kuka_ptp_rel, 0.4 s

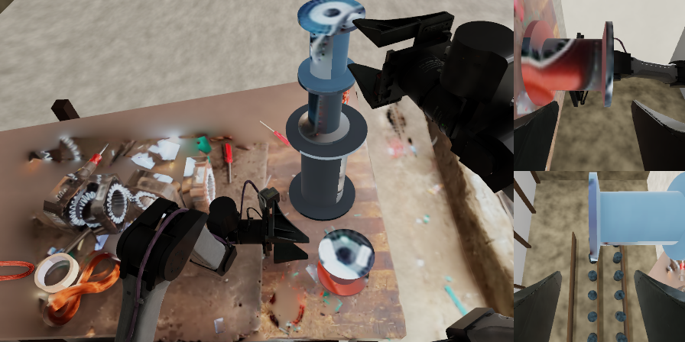R joints 21 67 84 -17 12 90, 354 -169 499, 99 17 0, 0 0 -100, 72. L joints -33 136 57 76 68 -88, 263 -59 78, -18 -98 -2, 1 -2 100, 72. Camera -118 25 823, 64 -1 -77, -14 -99 -10

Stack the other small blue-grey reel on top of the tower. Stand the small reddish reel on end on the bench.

R: PTP_REL {A1 2.13, A2 -0.31, A3 -0.61, A4 0.40, A5 0.59, A6 0.04}
R: GRIP(72.5)
L: PTP_REL {A1 0.75, A2 -1.32, A3 1.31, A4 -2.40, A5 -0.82, A6 -0.24}
L: GRIP(72.1)
